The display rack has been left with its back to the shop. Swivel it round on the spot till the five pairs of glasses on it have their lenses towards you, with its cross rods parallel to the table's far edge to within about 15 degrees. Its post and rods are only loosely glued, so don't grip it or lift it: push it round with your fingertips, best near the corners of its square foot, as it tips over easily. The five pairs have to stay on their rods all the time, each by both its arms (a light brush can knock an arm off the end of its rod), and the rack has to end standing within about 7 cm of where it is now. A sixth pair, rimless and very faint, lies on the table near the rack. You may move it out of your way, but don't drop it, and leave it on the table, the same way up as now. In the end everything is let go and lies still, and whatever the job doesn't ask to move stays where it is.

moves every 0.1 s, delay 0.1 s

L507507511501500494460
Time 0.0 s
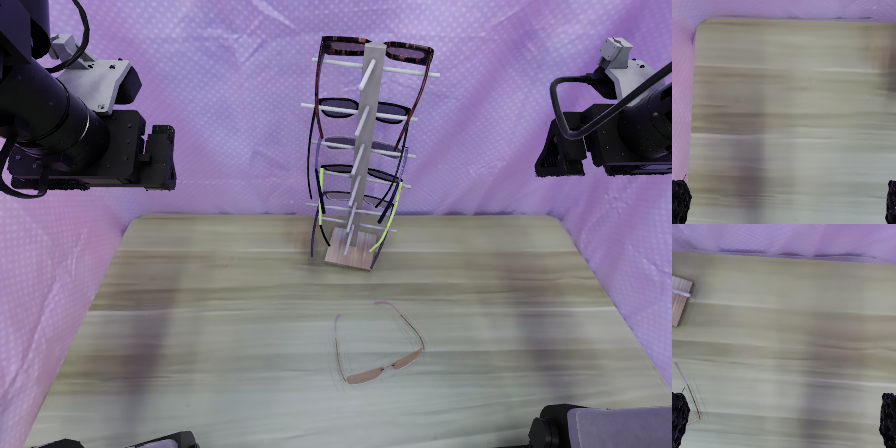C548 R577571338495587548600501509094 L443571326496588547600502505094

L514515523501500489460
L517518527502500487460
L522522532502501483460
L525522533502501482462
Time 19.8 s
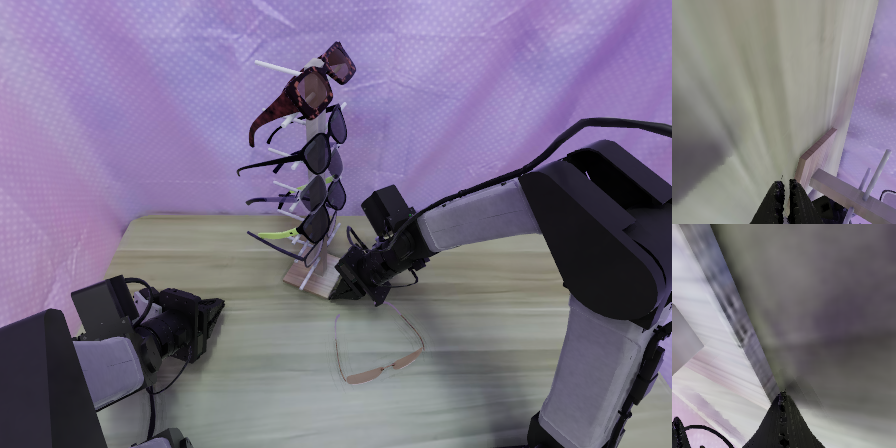C548 R501647335437577498565552445000 L455638326536556575508418557006

R473501518508518505500
R476509516506517503500
R473503521507514504500
R470497526508512505500
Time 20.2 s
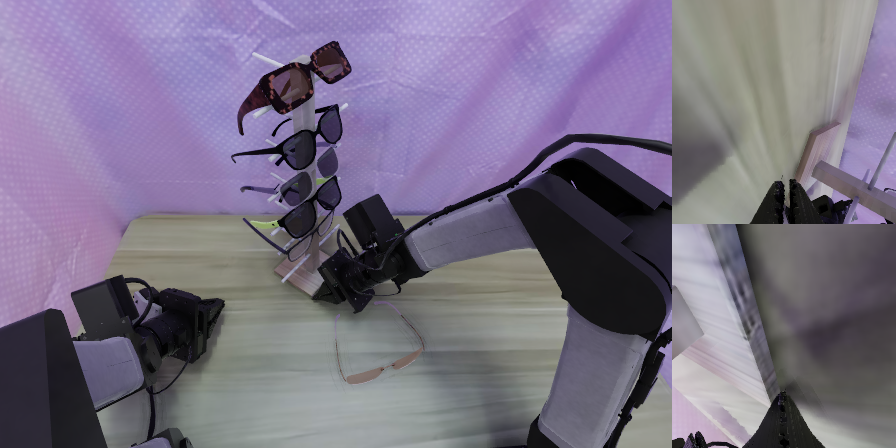C548 R493647335436576508558555440000 L455638326536556575508418557006

R475498525507510504500
R479499523506508503500
R498499513502508500500
R514499504499508497500
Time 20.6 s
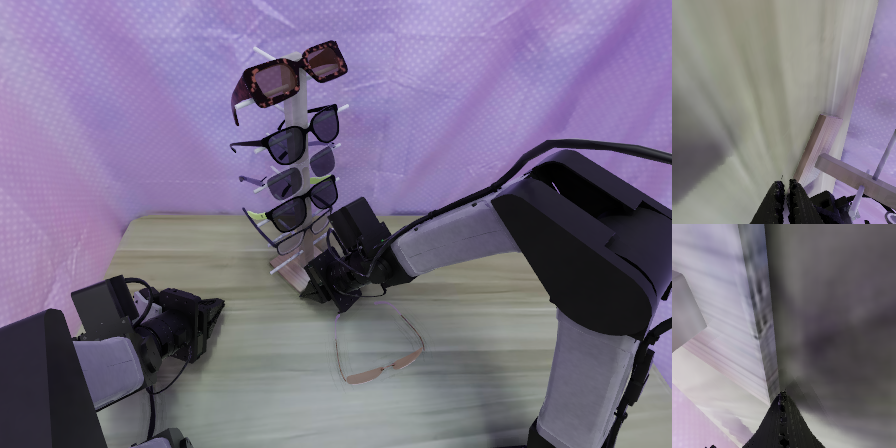C548 R488647337436576513554556438000 L455638326536556575508418557006

R524495500497508496500
R531491496495509494500
R533481494496507495500
R532472495498505497500
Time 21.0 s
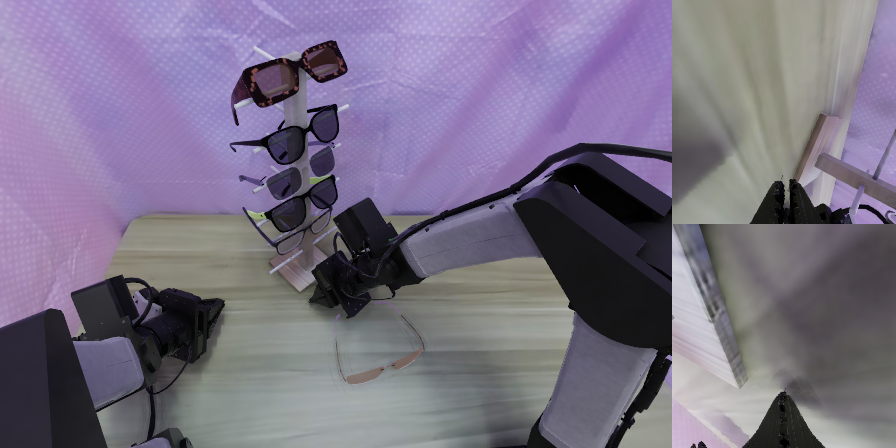C548 R494646333441580511555550434000 L455638326536556575508418557006

R526475496499503498500
R525474498501502499500
R527474498502502498500
R527471499503502499500
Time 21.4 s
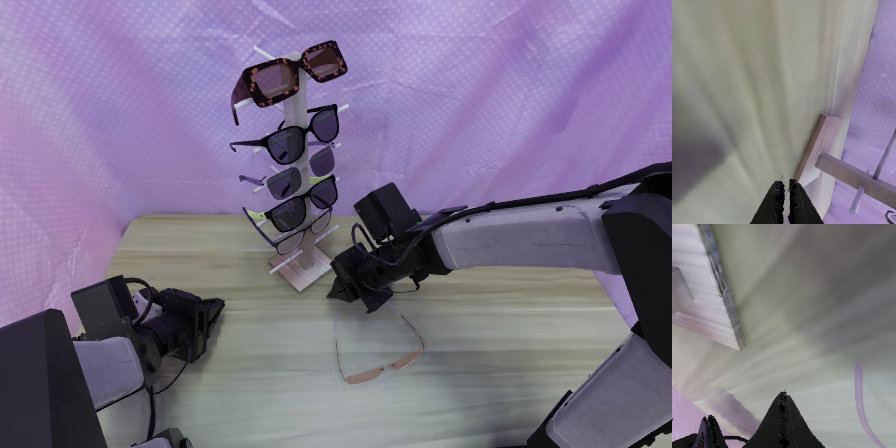C548 R502637331443582511555547431000 L455638326536556575508418557006

R523464502505502500500
R520461504506502501500
R518458506506502502500
R513462510507501503500
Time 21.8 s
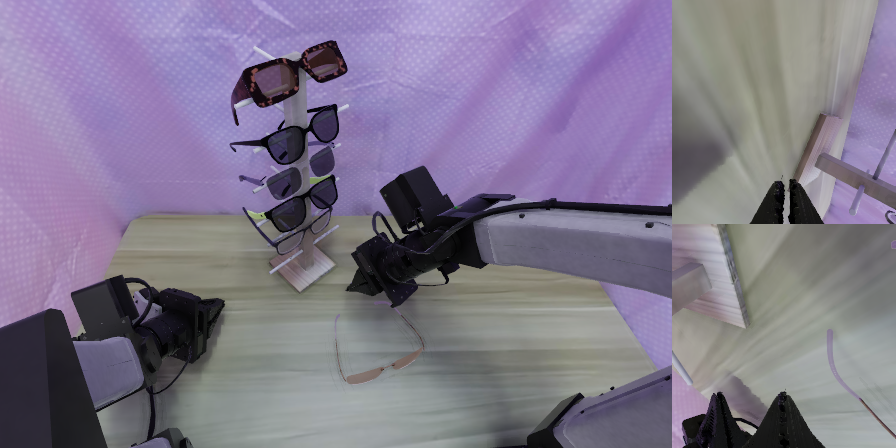C548 R509628329444582513554548431000 L455638326536556575508418557006

R511458512508501505500 L502499509502501501500
R511457510509501506500 L505497518504503502500
R511454509509502507500 L506496525505503503500
R507459509509501507500 L501494524506502504500
